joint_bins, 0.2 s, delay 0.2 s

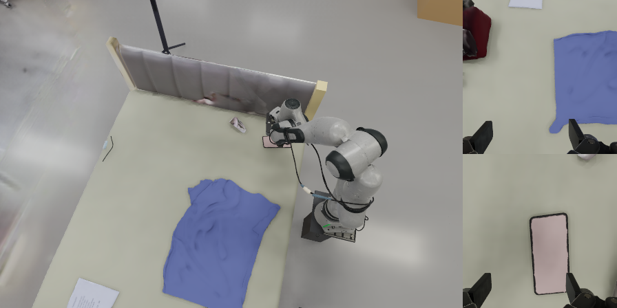R joints 7 7 -51 -142 13 147 -66, 339 -635 118, 4 1 -100, 18 -98 -1, 89. L joints 7 -64 4 -163 -1 126 11, 346 351 385, 46 0 -89, -3 -100 -2, 89. Camera 417 149 1626, 9 -38 -92, -97 -24 0

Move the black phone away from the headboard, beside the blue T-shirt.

124 133 131 131 132 127 124 254 128 128 128 128 128 128 128 255
